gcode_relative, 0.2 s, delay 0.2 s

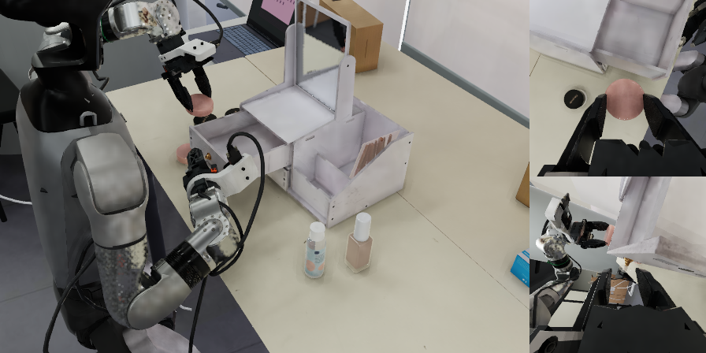R 188 45 96, 31 94 -13, 26 -21 -94, 33. L 248 178 128, 20 -47 -86, -92 -39 0, 45. Camera -95 -693 712, 38 67 -64, 87 -49 0

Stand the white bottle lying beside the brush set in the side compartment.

T1 G91 G1 X-1.0 Y-40.0 Z-1.7 A-6.1 B-7.2 C-1.7 S58.3
T2 G91 G1 X3.6 Y-23.8 Z21.4 A-3.3 B-0.8 C-3.8 S40.0
